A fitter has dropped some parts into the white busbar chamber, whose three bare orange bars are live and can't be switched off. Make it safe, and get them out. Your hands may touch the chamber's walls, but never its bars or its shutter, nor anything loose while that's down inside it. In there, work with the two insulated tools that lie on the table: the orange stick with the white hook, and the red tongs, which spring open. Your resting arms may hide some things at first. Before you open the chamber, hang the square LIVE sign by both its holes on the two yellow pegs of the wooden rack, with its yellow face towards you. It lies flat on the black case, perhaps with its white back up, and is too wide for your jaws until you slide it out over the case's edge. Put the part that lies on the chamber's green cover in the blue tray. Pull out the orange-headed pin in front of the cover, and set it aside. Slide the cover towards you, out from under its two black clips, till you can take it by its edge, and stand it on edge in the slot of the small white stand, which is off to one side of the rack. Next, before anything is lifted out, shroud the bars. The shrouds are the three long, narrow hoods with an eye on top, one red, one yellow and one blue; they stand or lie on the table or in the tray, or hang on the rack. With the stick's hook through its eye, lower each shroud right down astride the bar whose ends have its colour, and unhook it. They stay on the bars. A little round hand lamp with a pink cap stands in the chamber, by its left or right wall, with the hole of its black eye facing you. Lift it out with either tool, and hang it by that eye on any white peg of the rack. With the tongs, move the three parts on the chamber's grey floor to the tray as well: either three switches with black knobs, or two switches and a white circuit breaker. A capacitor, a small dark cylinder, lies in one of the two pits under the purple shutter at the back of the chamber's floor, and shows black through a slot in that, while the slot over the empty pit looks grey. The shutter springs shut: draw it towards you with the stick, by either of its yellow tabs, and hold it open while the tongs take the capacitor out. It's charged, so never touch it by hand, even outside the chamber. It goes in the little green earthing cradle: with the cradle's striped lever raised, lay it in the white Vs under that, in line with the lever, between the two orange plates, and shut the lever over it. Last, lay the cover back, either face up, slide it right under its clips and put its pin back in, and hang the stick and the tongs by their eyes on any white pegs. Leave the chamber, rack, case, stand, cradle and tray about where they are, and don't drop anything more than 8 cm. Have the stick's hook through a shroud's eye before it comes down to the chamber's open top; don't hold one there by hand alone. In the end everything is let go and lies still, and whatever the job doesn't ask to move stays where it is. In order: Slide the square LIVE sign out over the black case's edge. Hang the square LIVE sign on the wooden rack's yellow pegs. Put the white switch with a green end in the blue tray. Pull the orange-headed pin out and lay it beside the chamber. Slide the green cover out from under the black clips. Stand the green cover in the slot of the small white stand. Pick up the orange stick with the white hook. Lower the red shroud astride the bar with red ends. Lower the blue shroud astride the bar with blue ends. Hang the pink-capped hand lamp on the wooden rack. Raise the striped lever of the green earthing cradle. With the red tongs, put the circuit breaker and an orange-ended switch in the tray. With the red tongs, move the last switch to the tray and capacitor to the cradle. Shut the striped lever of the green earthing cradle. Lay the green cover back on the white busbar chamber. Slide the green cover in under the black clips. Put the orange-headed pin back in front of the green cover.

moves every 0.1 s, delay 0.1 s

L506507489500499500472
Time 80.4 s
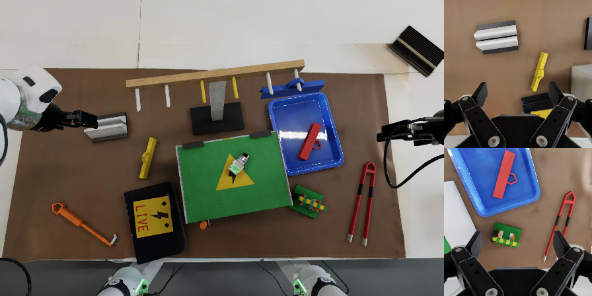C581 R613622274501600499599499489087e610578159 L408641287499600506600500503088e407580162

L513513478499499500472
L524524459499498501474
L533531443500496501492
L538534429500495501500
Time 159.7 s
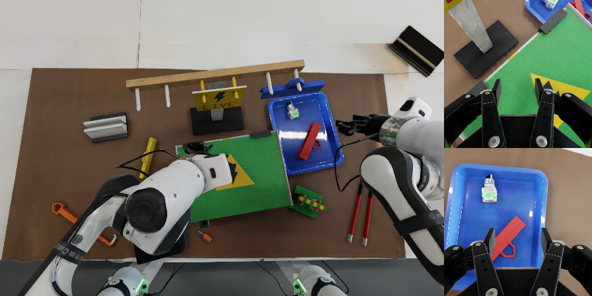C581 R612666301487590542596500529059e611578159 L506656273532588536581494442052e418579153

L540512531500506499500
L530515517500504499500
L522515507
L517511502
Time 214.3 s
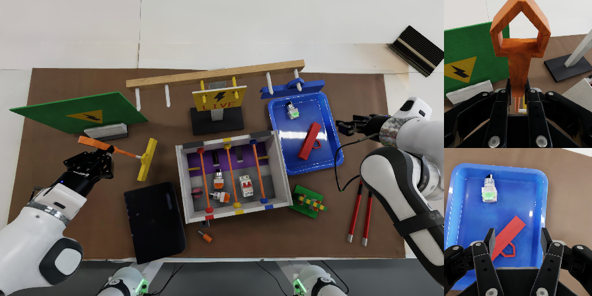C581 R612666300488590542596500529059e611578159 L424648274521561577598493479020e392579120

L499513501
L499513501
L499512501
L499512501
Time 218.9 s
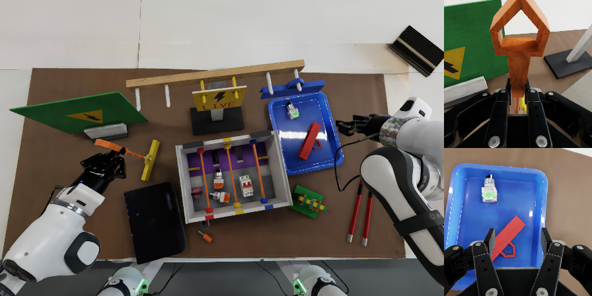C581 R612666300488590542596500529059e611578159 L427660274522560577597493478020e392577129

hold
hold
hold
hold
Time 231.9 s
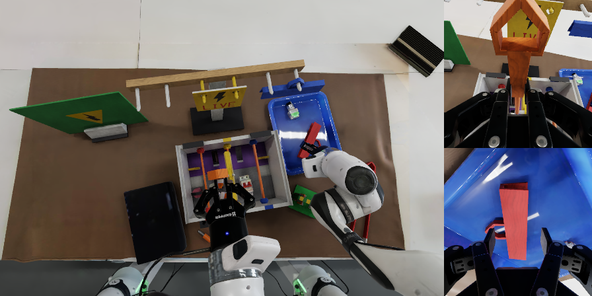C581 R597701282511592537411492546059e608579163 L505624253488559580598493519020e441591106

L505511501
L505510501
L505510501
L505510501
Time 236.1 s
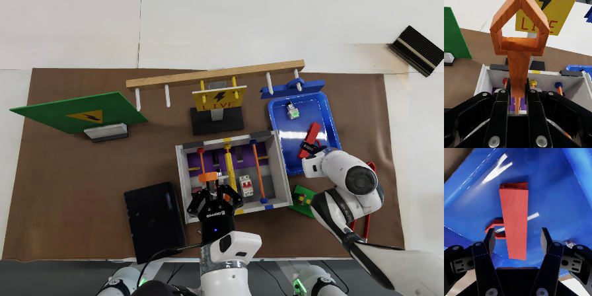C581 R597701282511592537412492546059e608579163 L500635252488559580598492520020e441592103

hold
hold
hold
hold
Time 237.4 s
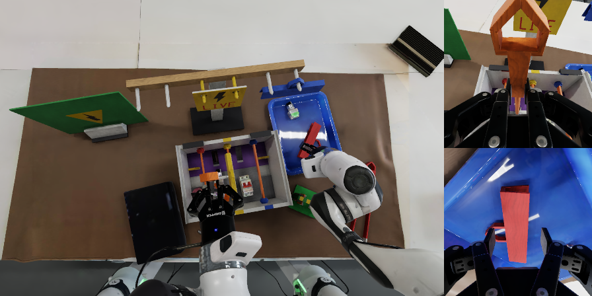C581 R597703282511593536411493545059e608580164 L500635252489559580598493518020e441592103

R497514506
R497515507
R497515508502499500500
R498514508
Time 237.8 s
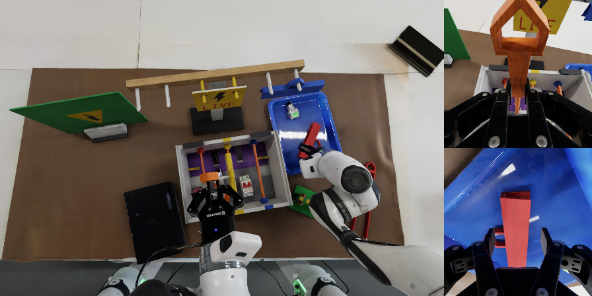C581 R597706281511593535410494544059e608580166 L500635252489559580598493518020e441592103

R498514509
R499514508
R499514508
R499515508
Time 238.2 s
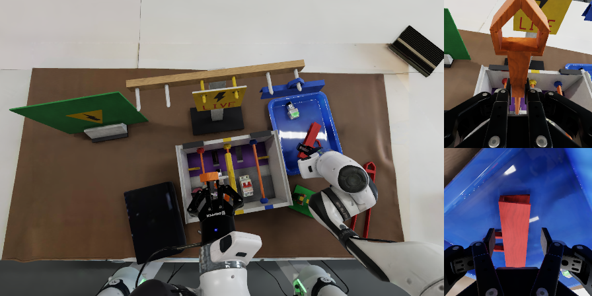C581 R596707282511593535410494543059e608581167 L500635252489559580598493518020e441592103

R499515507
R499515507
R498515507
R498515507
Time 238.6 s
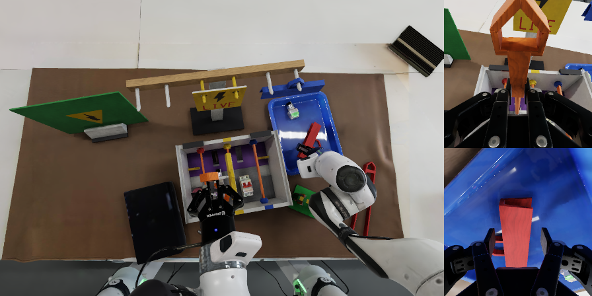C581 R597710282511593535410495543059e609582170 L500635252489559580598493518020e441592103

R497515507
R497515506
R497515506
R496515506
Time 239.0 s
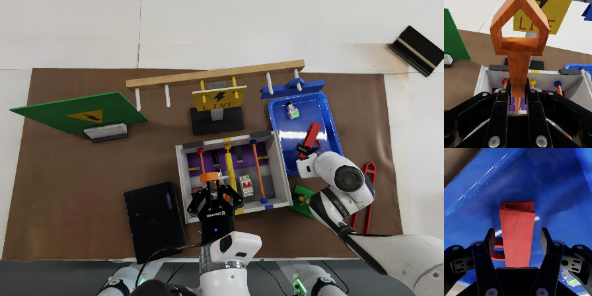C581 R597712282511593535410495543059e609582171 L500635252489559580598493518020e441592103

R496515506
R495515506
R495515506
R495515506
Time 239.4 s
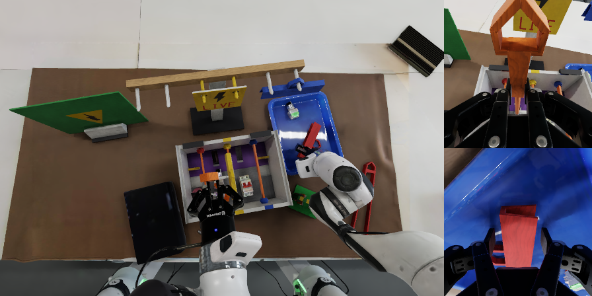C581 R597714282512593535410495543059e609583173 L500635252489559580598493518020e441592103

R495518505
R495520505
R500500500500500500500
hold
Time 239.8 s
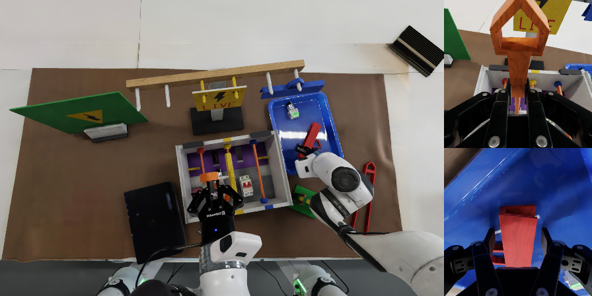C581 R597714282512592536410495544059e609583173 L500635252489559580598493518020e441592103

hold
hold
R499499499
R499498499
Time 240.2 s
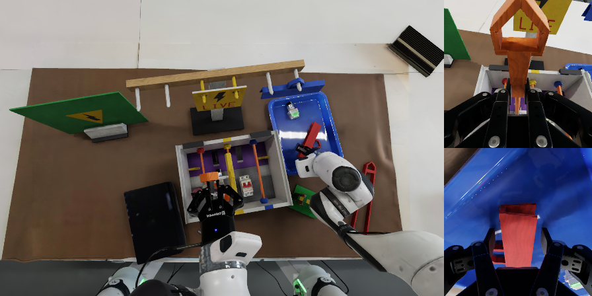C581 R597714282512593536410495544059e609583173 L500635252489559580598493518020e441592103

R500498499500500500460
R500498499500500500460
R501498499500500500460
R500497497500500500460
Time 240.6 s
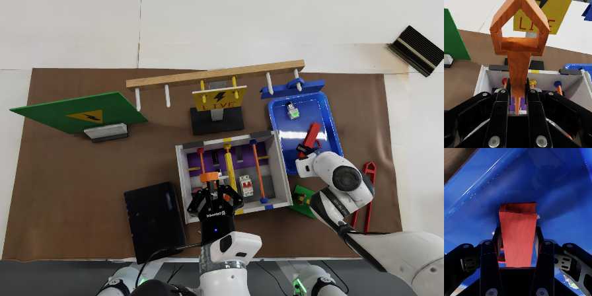C581 R598713283512593536410495544040e609583172 L500635252489559580598493518020e441592103

R500498497500500500462
R500498497500500500462
R500498497500500500462
R500498497
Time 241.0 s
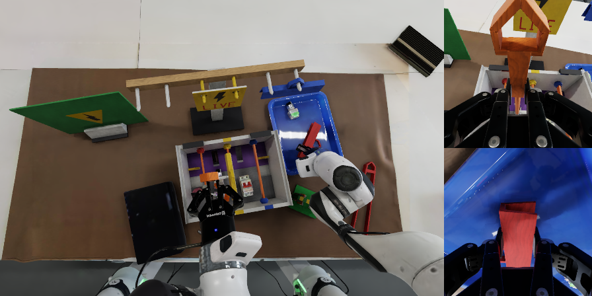C581 R597713283512593536410495544037e609583172 L500635252489559580598493518020e441592103

R500498497
R500498497
R500498497
R500498497
R500498497
R501498497
R501499497
R500500498
hold
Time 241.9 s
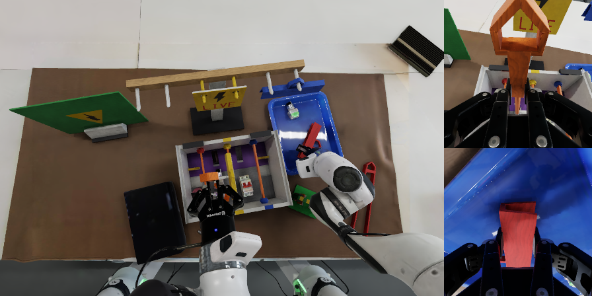C581 R598713282512593536410495544037e609583171 L500635252489559580598493518020e441592103

hold
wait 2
R500488501 L500493500
R500475501 L500486500
R499457497499503500490 L500479499
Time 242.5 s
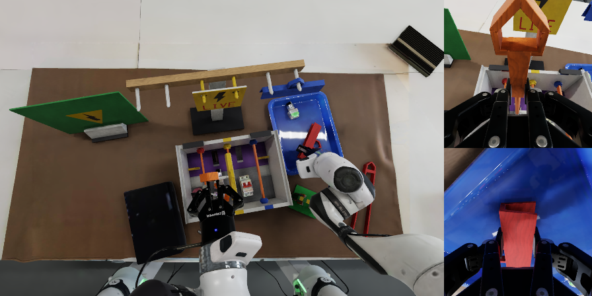C581 R597712282512593535410494544037e609582170 L500635252489559580598493518020e441592103

R499443493498506499490 L500473499
R497435483495515500490 L500463498
R494431477492522501490 L501456498
R492432473491527502490 L506452491
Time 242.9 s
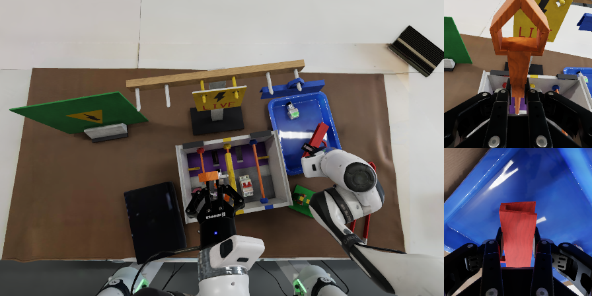C581 R597697278514594530415496552037e607578160 L500627253489558581598493518020e440592102

R489434474490530502490 L512453486498501499490
R488441475490532503490 L528468468498503499490
R488446478490532503490 L540482454498504499490
R489455480490533503490 L548493443499504500490
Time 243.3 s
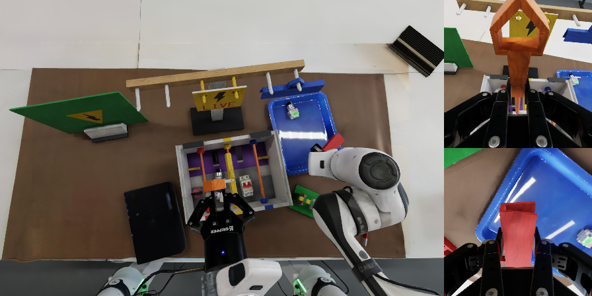C581 R595678267519597513433503574037e606576147 L505615247491558581598493517020e438592101

R490461481490533503490 L550498438500503500490
R489470481490534503490 L549498438501501499490
R489475482490534503490 L548496439501501498490
R490483482489534502490 L547498442501501498490
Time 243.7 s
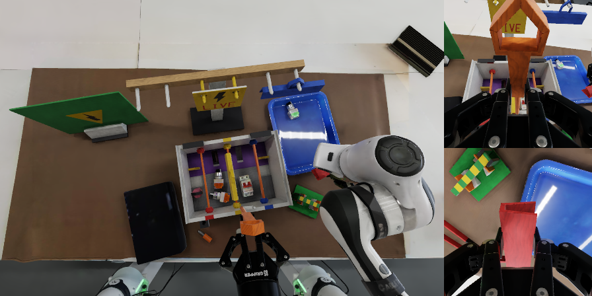C581 R592665256517598493462513592037e605576145 L524615225495559581599495509020e437595095

R490488482489534502490 L547500444501501498490
R491493484489534502490 L542505451500501497490
R492496485488535502490 L537507458500502497490
R494497486488535502490 L527506469500501497490
